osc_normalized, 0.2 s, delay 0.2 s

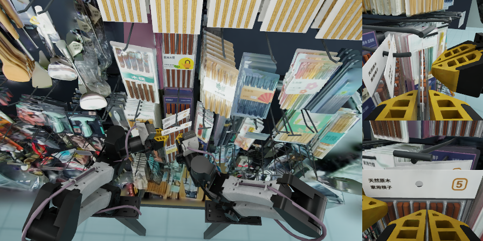R 223 -21 984, 91 41 -7, 42 -91 3, 0. L 224 39 983, 41 -91 -9, -91 -41 1, 9. Camera -170 -27 1713, 54 1 -84, 5 -100 2

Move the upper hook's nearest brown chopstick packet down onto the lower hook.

[0.000, 0.000, 0.000, 0.000, 0.000, 0.000, 1.00, 0.000, 0.000, 0.000, 0.000, 0.000, 0.000, 1.00]
